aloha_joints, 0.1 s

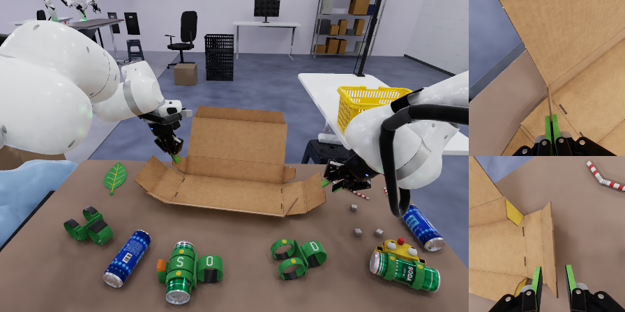R joints 43 -11 -27 -151 45 167 -12, 505 -276 105, 42 34 -84, -13 -89 -43, 34. L joints -32 32 26 -93 -33 120 42, 672 223 75, 0 -27 -96, -53 -82 23, 4. Camera -113 2 595, 84 1 -54, 2 -100 1
[-0.566, 0.565, 0.449, -1.615, -0.584, 2.103, 0.736, 0.04, 0.744, -0.190, -0.477, -2.635, 0.780, 2.912, -0.210, 0.39]

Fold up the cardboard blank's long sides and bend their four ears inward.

[-0.566, 0.565, 0.449, -1.615, -0.584, 2.103, 0.736, 0.00, 0.752, -0.180, -0.480, -2.627, 0.793, 2.911, -0.217, 0.39]
